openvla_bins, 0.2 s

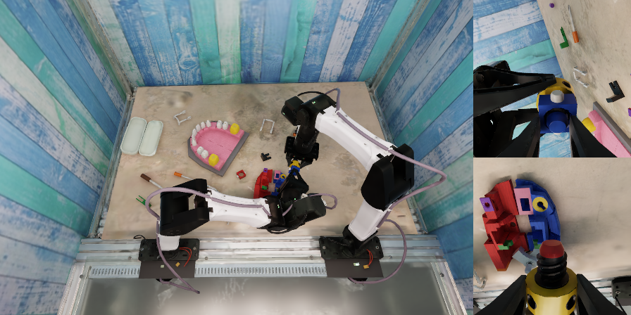R 196 22 874, -7 63 77, 97 23 -10, 36. L 184 54 848, 22 -65 72, -31 66 69, 23. Camera 924, -2 -50 -86

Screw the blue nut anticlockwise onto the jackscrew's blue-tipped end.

128 128 128 128 128 128 0 129 128 128 128 129 128 20
